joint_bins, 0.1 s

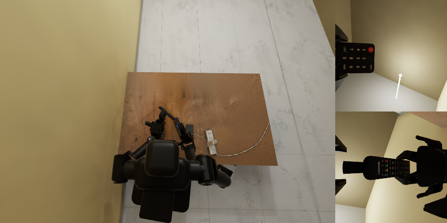R joints 22 -40 48 -109 87 41 -28, 336 -126 294, 90 38 20, -32 27 91, 37. L joints 2 14 -47 -82 115 -18 -47, 448 16 295, 87 -29 40, -32 27 91, 44. Camera 66 -30 1509, 30 1 -95, 2 -100 -1

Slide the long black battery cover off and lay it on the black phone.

126 129 128 129 128 127 129 95 128 128 128 128 128 128 128 60
